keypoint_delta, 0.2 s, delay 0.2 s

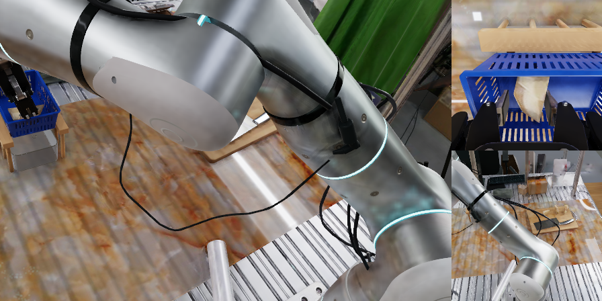R -267 671 683, 20 97 14, -57 0 82, 43. Camera 804, 17 70 69, 97 -24 0

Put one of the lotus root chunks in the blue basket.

R500492500497500505502500497
